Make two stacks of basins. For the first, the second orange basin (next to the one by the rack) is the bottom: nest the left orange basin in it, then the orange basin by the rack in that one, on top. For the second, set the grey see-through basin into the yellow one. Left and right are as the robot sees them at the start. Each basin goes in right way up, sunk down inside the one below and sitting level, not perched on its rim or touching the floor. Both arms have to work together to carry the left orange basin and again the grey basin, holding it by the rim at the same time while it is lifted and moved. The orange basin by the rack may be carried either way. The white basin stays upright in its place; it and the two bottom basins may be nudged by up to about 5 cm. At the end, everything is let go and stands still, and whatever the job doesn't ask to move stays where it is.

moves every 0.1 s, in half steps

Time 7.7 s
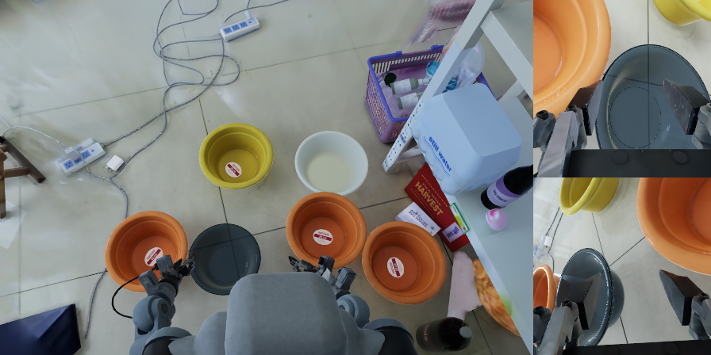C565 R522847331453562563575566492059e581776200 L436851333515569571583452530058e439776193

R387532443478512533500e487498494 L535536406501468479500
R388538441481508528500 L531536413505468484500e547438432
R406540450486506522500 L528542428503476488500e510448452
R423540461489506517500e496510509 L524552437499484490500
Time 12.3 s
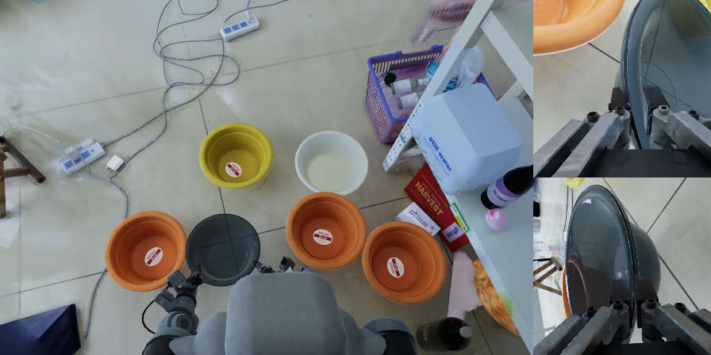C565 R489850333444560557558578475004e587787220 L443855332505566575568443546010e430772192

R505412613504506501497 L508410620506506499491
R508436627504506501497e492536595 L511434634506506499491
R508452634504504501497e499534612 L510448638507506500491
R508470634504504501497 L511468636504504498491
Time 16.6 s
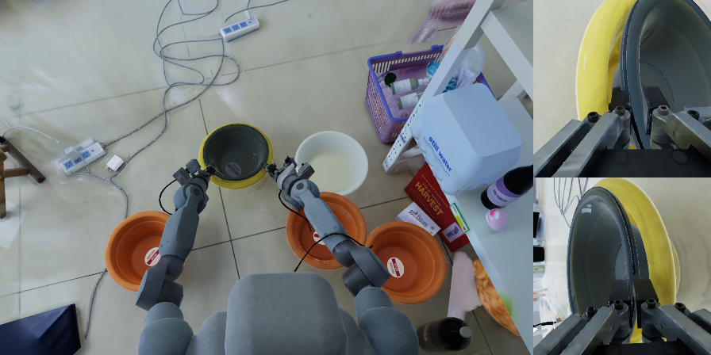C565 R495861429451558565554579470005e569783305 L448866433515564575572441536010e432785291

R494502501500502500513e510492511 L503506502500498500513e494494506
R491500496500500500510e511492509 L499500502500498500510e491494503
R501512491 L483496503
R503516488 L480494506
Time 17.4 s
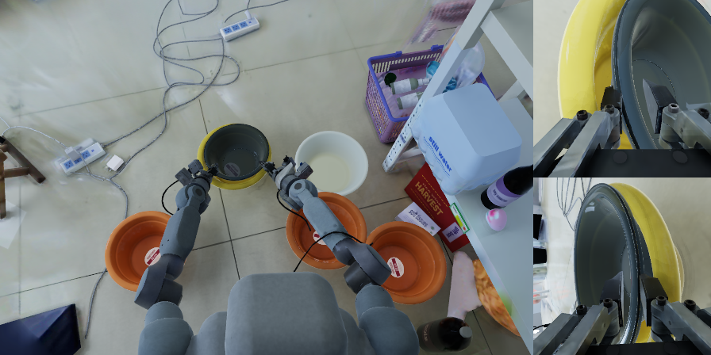C565 R493860430451557566554579471016e569782306 L450866433515565575572441537020e432784292

R503508495 L488498504
R502506497 L492500502
R502504497 L494500501
R501504498 L497498501
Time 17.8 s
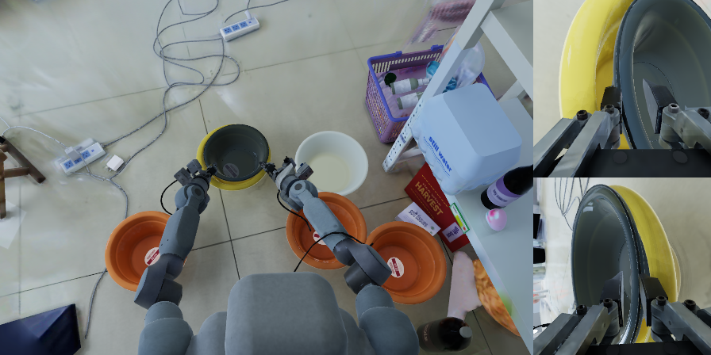C565 R494861429451558565554579470016e570782306 L449866433514564575572441537020e431784292

hold
hold
hold
hold
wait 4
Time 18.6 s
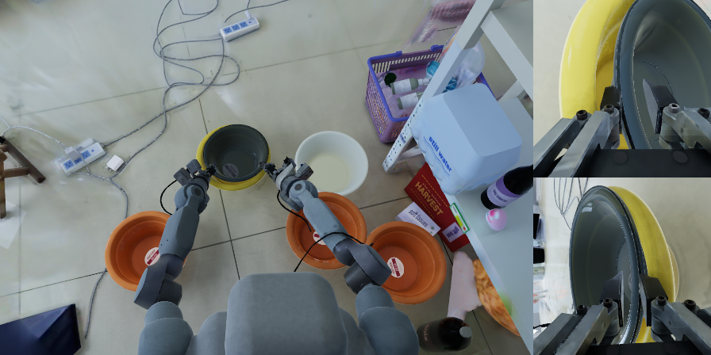C565 R494861429451558565554579470016e570782305 L448866433514565575572441537021e431784291

R507488493 L493488493
R515478484 L483474486
R514470461499498502500 L462460470502502501500
R505464441 L449454457
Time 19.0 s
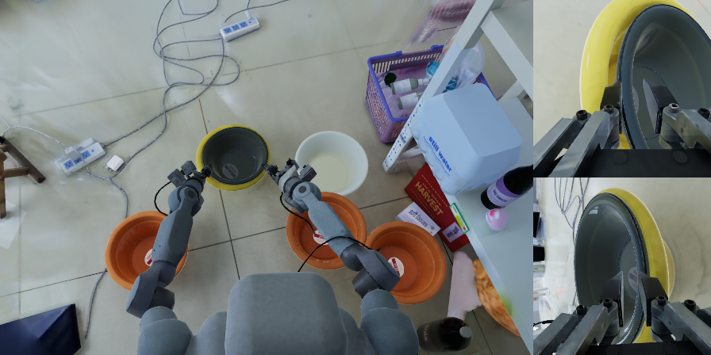C565 R496857424451559564555578470016e576784301 L443862428514565575572442537021e425785284

R480464420498494503508 L432454436501504503507
R459466406498490503508e549514451 L429454422501506506507
R448472401499488504516e538512456 L421460412501508506513
R441480400497486505512 L426468409499510504510
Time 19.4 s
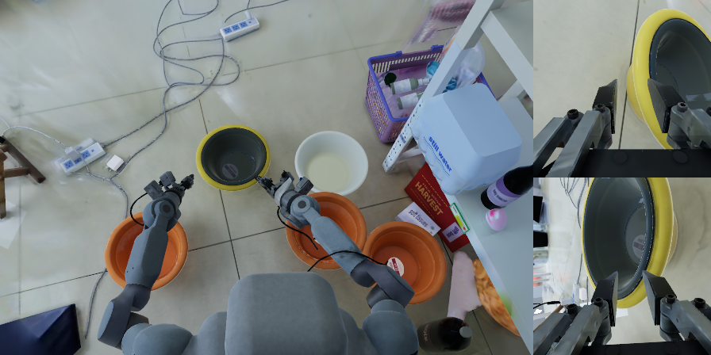C565 R488851406445558560555579473029e585787291 L426854411515566574576444534032e409783267

R437488399495484504518 L422472408501510506515
R435486405497484505512 L423476406501510506511
R435492405497484505518 L422484404498510506516
R435496405495482504513 L422486404497510508511
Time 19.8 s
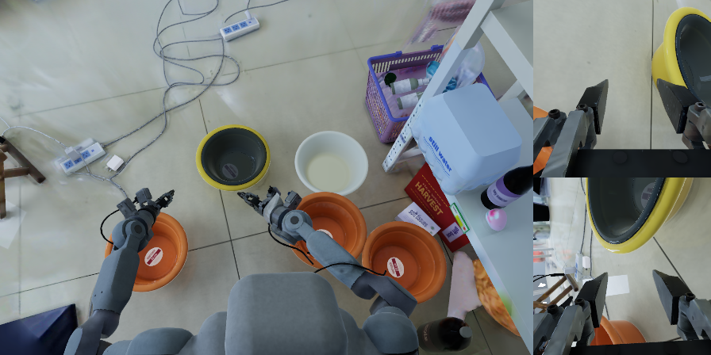C565 R477848389438558553555580477046e587789285 L411850394517566573580447529047e396775252

R435498405495482504512 L422488401497510508510
R433498408495484504506 L422490401498510506505e434414433
R430502406495484504500 L419494401500510507500e440406439
R430500406495482504500 L417498398499510509500
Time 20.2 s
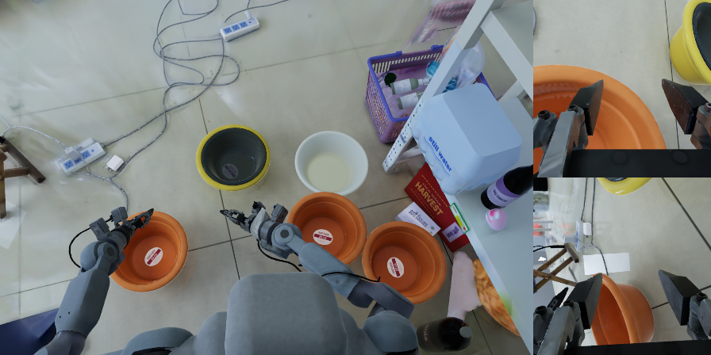C565 R461848369429557542555582482057e585791281 L393847372519567571585452522057e382756237

R432504407495482504500 L418502396497508508500
R432504410495484504500 L417500398496508507500
R430508409495486504500 L415504396496508507500
R430510409495486504500 L409508398497508508500
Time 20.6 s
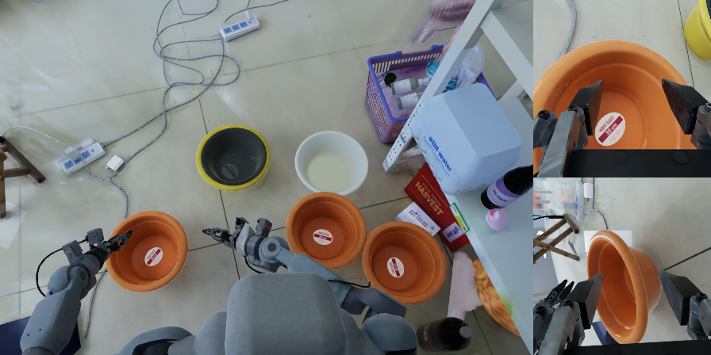C565 R447848351423556532554583485057e581793278 L377846352521569569588456516057e376739229

R431518412495486504500 L411516399497506508500e491454473
R434524418496488502500 L410520400496504507500e500474474
R447534434496492499500 L423526421498502503500
R456538450497494501500e474502507 L433534437499502504500
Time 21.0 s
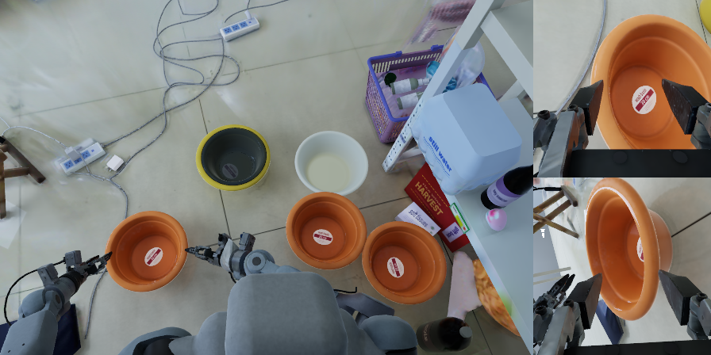C565 R433852336420554525553584488057e574795276 L362850335522570568591460512057e375734226

R476538475e485498516 L459536464
R489536491 L478534483
R497520501 L492516497
R503510499 L496506499
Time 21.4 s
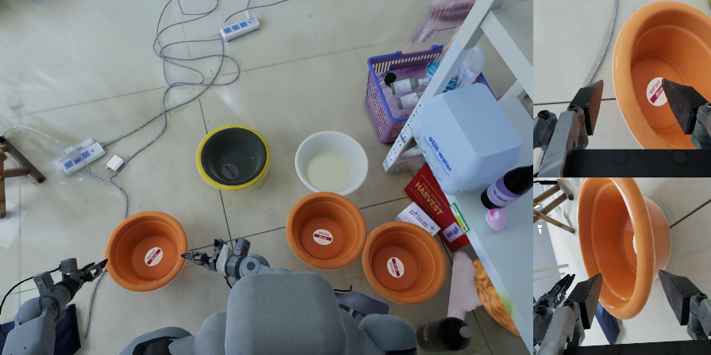C565 R430856333419554524553584488057e572795278 L358855331522571567591460513057e376738226

R503504502
R503504502
R504504501
R503502502
R503502499
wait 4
R494512501 L501512506
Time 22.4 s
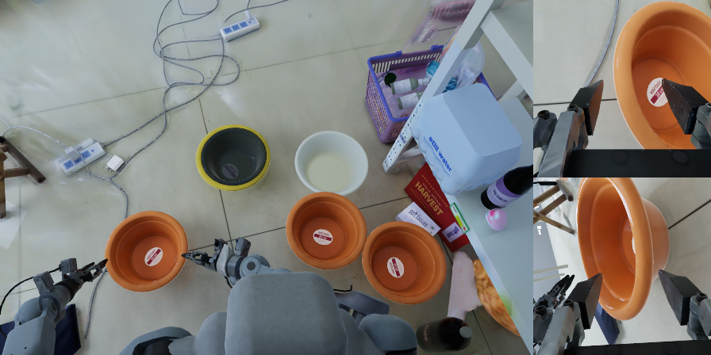C565 R431857333420555524553584488057e571795278 L358855332521571568591461513057e377739226

R488522504 L502522511
R478532507 L507534519
R472538510e465494527 L505540525
R475536510e468492531 L505536525
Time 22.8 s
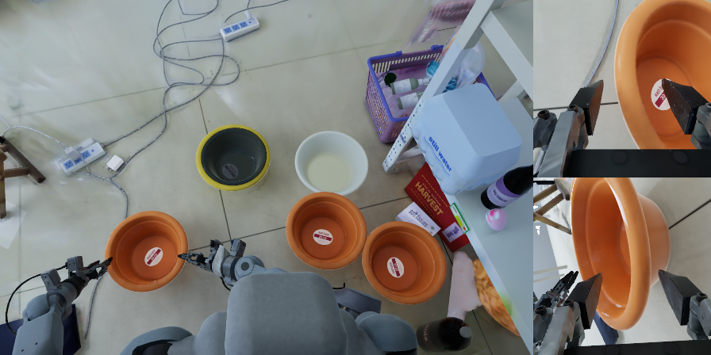C565 R426863334419554524553584488057e566795281 L360862335522571567591460512057e379747229

R481532511 L502528523
R483522511498500499490 L501520520500498500493
R490512505498500499489 L501510510500498500493
R498504503500500500492 L499504502500500500495
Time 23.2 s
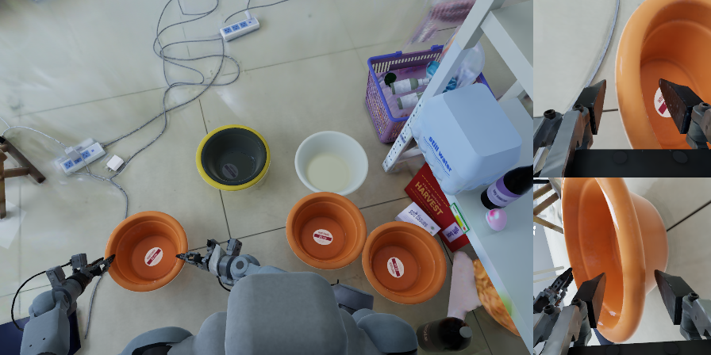C565 R423866335420555523554583488048e562794283 L360866338521570568591460513051e381752231

hold
hold
hold
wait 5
Re507490529
